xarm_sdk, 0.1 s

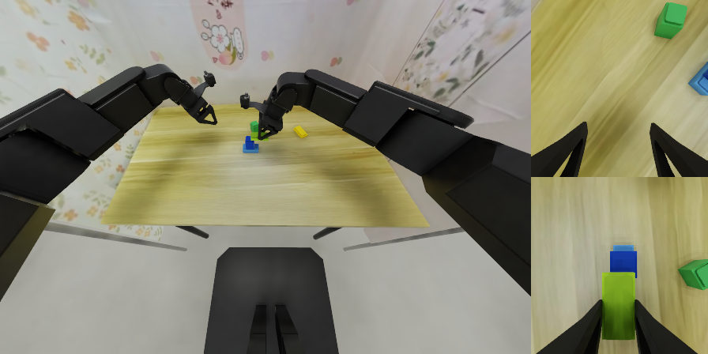R 613 41 91, -2 44 -90, 100 -1 -3, 30. L 690 233 100, 28 -32 -90, -76 -65 -1, 61. Base. Camera 220 24 466, 50 0 -86, 0 -100 0
right.set_servo_cartesian([613.0, 40.8, 91.4, -178.0, -26.1, 88.4])
right.set_gripper_position(252)
left.set_servo_cartesian([689.7, 232.8, 100.0, -179.7, -25.3, -49.6])
left.set_gripper_position(520)
base.move(0.0, 0.0, 0.0)

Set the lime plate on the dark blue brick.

right.set_servo_cartesian([614.3, 40.2, 92.2, -178.1, -26.0, 88.3])
right.set_gripper_position(201)
left.set_servo_cartesian([689.7, 232.9, 100.0, -179.6, -25.2, -49.5])
left.set_gripper_position(526)
